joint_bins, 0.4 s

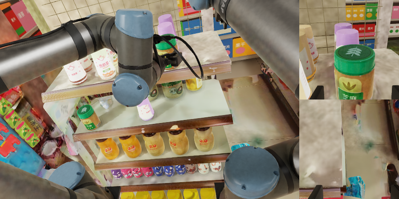R joints -72 -55 -112 -78 82 15, 378 -309 937, 47 -1 -88, 0 -100 2, 88. L joints -133 -76 -111 -193 237 -191, 348 -56 896, 96 -15 -26, -15 -99 0, 88. Camera -287 -150 1231, 75 22 -62, 8 -97 -24

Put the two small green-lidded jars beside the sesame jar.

128 128 128 128 128 128 255 137 125 126 145 135 136 254
